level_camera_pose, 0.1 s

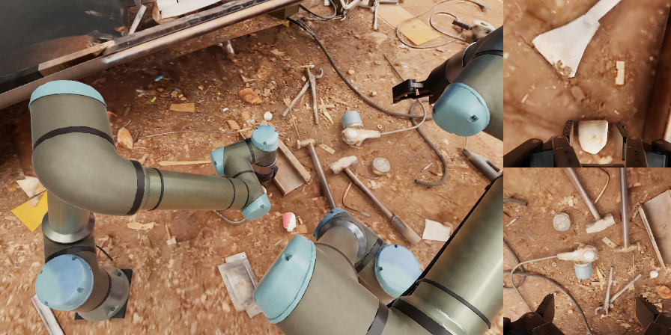R 404 510 509, -1 89 46, -100 -1 -1, 88. L 38 921 466, 0 100 0, 74 0 67, 48. Camera 936, 0 86 52, 100 0 0
R601628377499589546400499499088 L509730366500600500574500567048

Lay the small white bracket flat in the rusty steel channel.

L509731366500600500574500568048
